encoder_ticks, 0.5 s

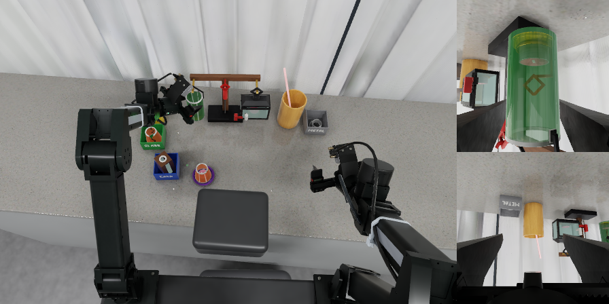R joints -11 72 19 13 -20 -14, 315 -257 184, 75 17 -64, -22 98 0, 84. L joints 0 139 89 8 43 33, 565 138 129, 54 -68 -50, 78 63 0, 55. Camera -17 17 920, 45 1 -89, 2 -100 0
1926,2865,2268,2192,1825,1885,84,2049,3632,3057,2138,2532,2427,55

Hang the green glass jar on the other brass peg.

1926,2865,2268,2192,1825,1885,84,2089,3560,2991,2101,2560,2470,79
